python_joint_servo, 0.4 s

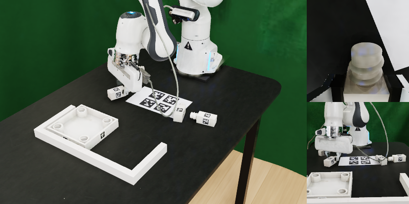R joints -32 24 14 -166 20 200 31, 311 -131 33, 14 -8 -99, 44 90 -1, 29. Camera 1278 619 770, -71 -45 -55, -54 84 0
arm.servo_j([-0.551, 0.412, 0.236, -2.893, 0.343, 3.487, 0.543])
arm.gripper.move(0.029)

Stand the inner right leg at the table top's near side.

arm.servo_j([0.114, 0.247, -0.341, -2.796, 0.485, 3.162, 0.393])
arm.gripper.move(0.000)
